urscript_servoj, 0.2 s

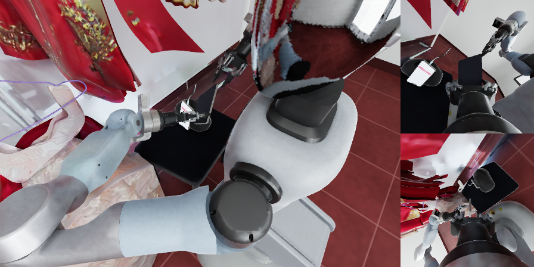R joints -144 19 139 136 -149 -16 72, 281 -209 782, 31 56 -77, -59 -52 -61, 43. L joints 146 50 -100 -104 -100 28 42, 288 -114 689, -43 -83 -37, -75 10 66, 93. Camera -5 327 1297, 33 -48 -81, -83 -56 -1
servoj([-2.5090, 0.3290, 2.4175, 2.3747, -2.6014, -0.2816, 1.2551]) # right
rq_move(150) # right
servoj([2.5509, 0.8729, -1.7415, -1.8128, -1.7401, 0.4891, 0.7331]) # left
rq_move(27) # left

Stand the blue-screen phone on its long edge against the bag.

servoj([-2.5622, 0.3001, 2.3846, 2.4005, -2.6762, -0.2622, 1.1788]) # right
rq_move(152) # right
rq_move(126) # left
